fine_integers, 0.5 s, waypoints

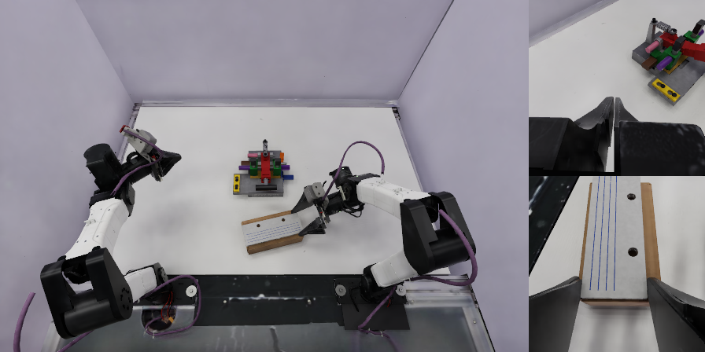R 189 -100 82, -23 92 -33, 97 24 -2, 66. L 343 263 207, 70 -70 -14, -71 -71 0, 5. Camera -109 13 853, 51 -1 -86, -1 -100 1
18892,-9982,8162,-12475,-15669,-8598,6588,34295,26304,20739,19010,-7842,16483,478

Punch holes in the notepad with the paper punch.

19363,-9994,7413,-12533,-15751,-8611,2488,34288,26293,20749,19012,-7888,16426,488
